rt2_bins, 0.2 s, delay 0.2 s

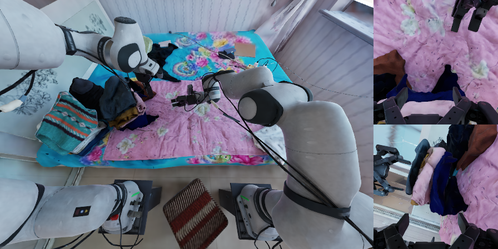R 567 136 127, -24 97 -2, 34 6 -94, 89. L 569 269 231, 6 11 -99, -87 -48 -11, 85. Camera 75 5 715, 48 3 -88, 3 -100 -2

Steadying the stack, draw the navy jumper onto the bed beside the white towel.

0 128 128 128 128 128 128 1 133 141 117 126 138 140 0
